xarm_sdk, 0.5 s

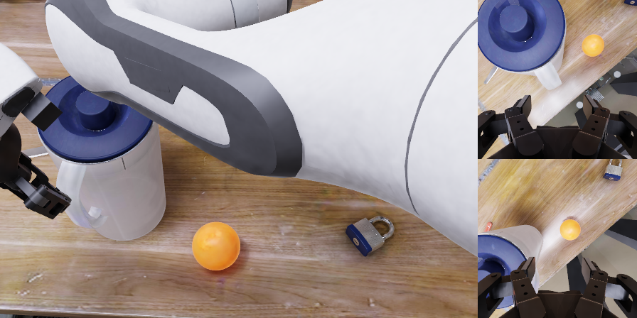R 433 60 340, 1 1 -100, -71 -71 -1, 59. L 347 223 313, 27 -14 -95, -65 -75 -7, 66. Camera 7 -21 885, 56 2 -83, 4 -100 0
right.set_servo_cartesian([433.1, 60.0, 339.9, -179.1, 0.0, -45.0])
right.set_gripper_position(590)
left.set_servo_cartesian([347.3, 222.9, 312.6, -175.6, -16.9, -42.1])
left.set_gripper_position(658)

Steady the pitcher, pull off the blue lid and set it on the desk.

right.set_servo_cartesian([462.4, 129.2, 333.4, -180.4, -0.4, -34.5])
left.set_servo_cartesian([343.9, 222.2, 305.7, -176.4, -21.6, -29.8])
left.set_gripper_position(660)
